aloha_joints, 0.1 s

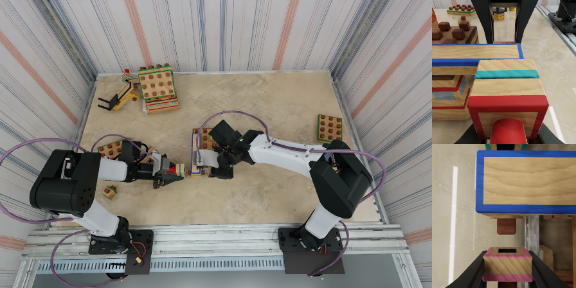R joints 48 98 63 -32 -19 -40, 218 11 70, 0 48 -88, 100 2 1, 31. L joints -7 94 24 7 75 62, 214 120 65, 2 -97 -25, -100 -2 1, 31. Camera -113 -6 845, 49 0 -87, -2 -100 -1
[-0.115, 1.649, 0.419, 0.123, 1.301, 1.079, 0.34, 0.843, 1.715, 1.096, -0.566, -0.323, -0.699, 0.34]

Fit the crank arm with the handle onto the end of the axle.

[-0.115, 1.649, 0.419, 0.123, 1.301, 1.079, 0.00, 0.848, 1.716, 1.099, -0.554, -0.335, -0.689, 0.00]
